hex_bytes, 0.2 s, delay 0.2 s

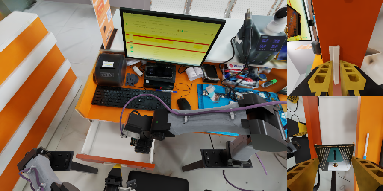R -10 643 164, -28 96 5, 13 -2 99, 74. L -113 753 58, 16 28 95, -3 96 -28, 12. Camera 707, 1 86 52, 100 -1 0

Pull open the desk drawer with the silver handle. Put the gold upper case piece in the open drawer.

7A68069F281C725803544800800800800800800FFF
